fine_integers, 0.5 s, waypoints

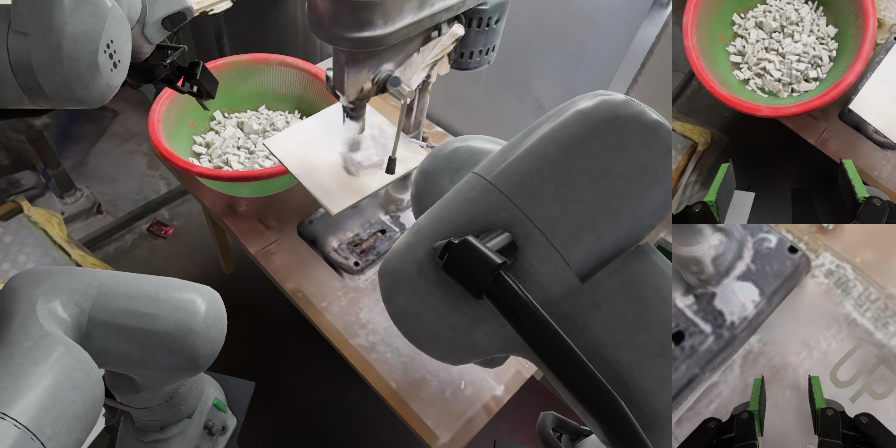R 399 -70 42, 56 9 -82, 15 -99 -1, 39. L 346 369 374, 46 2 -89, 2 -100 -1, 87. Camera -202 -4 848, 60 14 -78, 23 -97 0
39919,-6961,4191,-29421,-2150,-9219,3882,34585,36913,37362,-30377,-310,-7354,8700

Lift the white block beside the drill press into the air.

33980,-4484,3921,-29472,-2147,-9315,3895,34586,36915,37364,-30377,-309,-7354,8760
